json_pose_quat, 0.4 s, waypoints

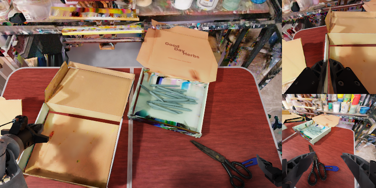R 250 -416 166, 75 29 -59, 35 -94 -1, 79. L 367 368 115, 66 -4 -75, -15 -98 -9, 4. Camera 103 -4 835, 48 0 -88, 0 -100 0
{"right": {"position": [0.250, -0.416, 0.166], "rotation": [0.086, -0.878, -0.156, -0.445], "gripper": 0.079}, "left": {"position": [0.367, 0.368, 0.115], "rotation": [0.015, -0.931, 0.088, -0.355], "gripper": 0.004}}

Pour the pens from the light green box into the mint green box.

{"left": {"position": [0.353, 0.385, 0.054], "rotation": [-0.010, -0.937, 0.024, -0.349], "gripper": 0.000}}
